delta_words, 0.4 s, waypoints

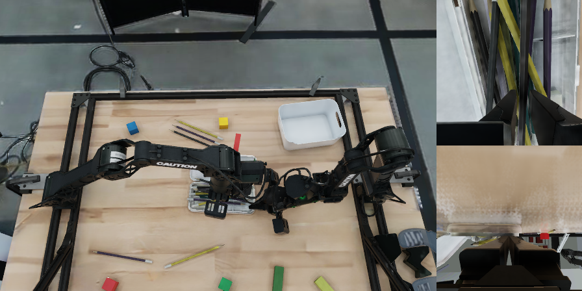R 100 1013 268, -87 49 -10, 11 0 -99, 0. L -1 995 309, -2 100 1, -19 0 -98, 11. Camera 1035, 0 91 42, 100 1 0

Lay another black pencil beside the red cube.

R right 4 down 4 tipright 2 L down 2 tipaway 0 close 11
